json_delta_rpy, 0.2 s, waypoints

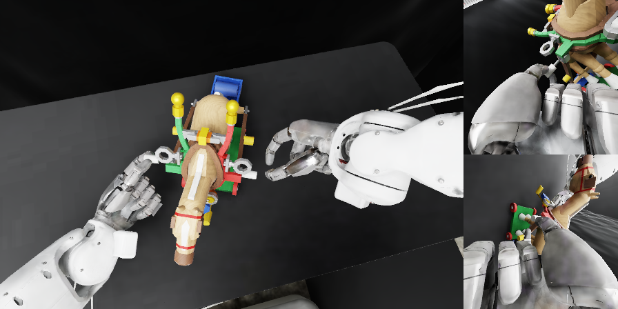R 410 -67 192, -21 63 -75, -80 33 50, 23, tips -39 -84 193, -36 -113 193, -18 -80 94, 2 -81 88, 23 -81 82. L 483 154 169, 38 -79 47, 58 -20 -79, 11, tips -36 90 190, -37 110 192, -17 77 97, 3 78 91, 24 78 85. Camera 265 36 727, 33 -7 -94, -21 -98 0

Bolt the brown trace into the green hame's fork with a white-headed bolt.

{"right": {"position": {"x": 0.5, "y": 0.1, "z": 0.2}, "rotation": {"roll": 0.0, "pitch": -0.5, "yaw": 0.1}, "thumb": {"thumb_x": 0.0, "thumb_y": -0.2, "thumb_z": 0.0}, "index": {"index_x": 0.5, "index_y": 1.6, "index_z": -0.6}, "little": {"little_x": 0.0, "little_y": 0.1, "little_z": 0.1}}, "left": {"position": {"x": -2.9, "y": -9.0, "z": -0.9}, "rotation": {"roll": 0.0, "pitch": -0.1, "yaw": -0.1}, "grip": 0.00, "thumb": {"thumb_x": -0.1, "thumb_y": -0.2, "thumb_z": 0.1}, "little": {"little_x": -0.1, "little_y": 0.1, "little_z": -0.1}}}
